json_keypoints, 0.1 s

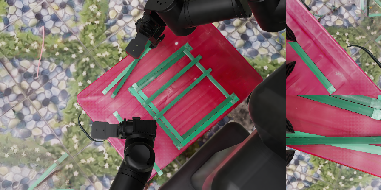R 496 -126 39, 7 2 -100, 96 25 7, 28. L 277 143 59, 7 2 -100, 69 -73 3, 31. Camera 158 220 1230, 17 -16 -97, -68 -73 0
{"right": {"points": [488.5, -127.9, 158.5, 473.4, -132.1, 37.2, 519.6, -120.0, 40.4]}, "left": {"points": [269.4, 140.6, 179.2, 295.0, 124.0, 60.4, 259.9, 161.0, 58.6]}}

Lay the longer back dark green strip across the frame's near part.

{"right": {"points": [488.3, -127.5, 153.3, 472.7, -131.7, 31.9, 519.7, -119.3, 35.2]}, "left": {"points": [269.4, 140.6, 179.1, 295.3, 123.7, 60.3, 259.5, 161.4, 58.5]}}
